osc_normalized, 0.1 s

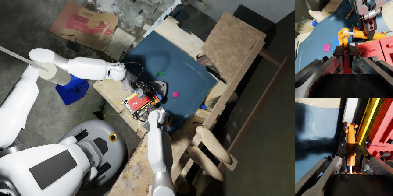R 535 15 49, 11 32 -94, -24 93 29, 18. L 579 51 91, 31 -74 -59, -85 5 -52, 9. Camera 463 -40 1087, 8 11 -99, 81 -59 0

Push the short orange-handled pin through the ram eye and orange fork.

[0.000, 0.000, 0.000, 0.000, 0.000, 0.000, 1.00, -0.003, -0.004, -0.003, -0.021, -0.007, 0.029, 1.00]
